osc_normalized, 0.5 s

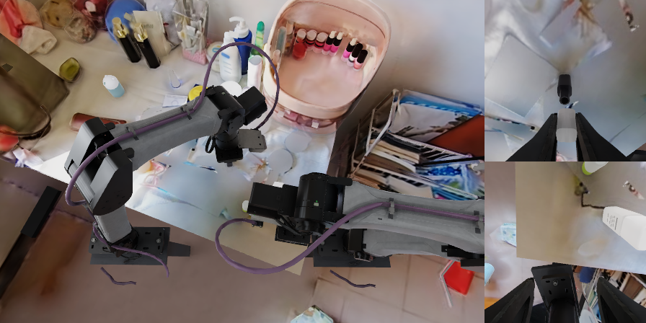R 41 -114 157, 0 0 -100, 99 -16 0, 53. L 233 35 95, 0 0 -100, -99 -16 0, 15. Camera -39 -5 796, 33 0 -94, 1 -100 0

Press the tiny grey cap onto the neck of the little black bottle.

[0.000, 0.000, 0.000, 0.000, 0.000, 0.000, -0.22, 0.009, 0.002, -0.150, -0.003, -0.004, 0.000, 1.00]
